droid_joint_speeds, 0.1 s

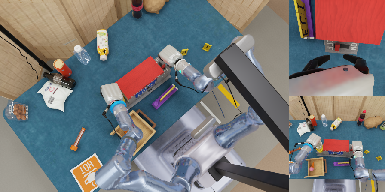R joints 70 -73 23 -114 13 79 -65, 454 -181 149, 0 0 -100, 100 4 0, 31, tips -2 75 130, 0 128 136, -11 89 83, -29 88 80, -49 93 78. L joints -89 -54 1 -113 -3 46 55, 475 143 204, 1 -2 -100, 93 -36 2, 70, tips 7 52 135, 9 139 143, 16 85 84, 33 86 78, 51 92 73. Camera 204 194 1292, 16 -15 -98, -66 -75 1

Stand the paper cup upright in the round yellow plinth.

[0.00, 0.00, 0.00, 0.00, 0.00, 0.00, 0.00, 0.72, 0.000, 0.000, 0.000, 0.000, 0.000, 0.000, 0.000, 0.000, 0.000, 0.000, 0.000, 0.000, 0.000, 0.000, 0.000, 0.07, -0.28, 0.01, 0.11, 0.09, 0.16, -0.05, 0.52, 0.000, 0.000, 0.000, 0.000, 0.000, 0.000, 0.000, 0.000, 0.000, 0.000, 0.000, 0.000, 0.000, 0.000, 0.000]
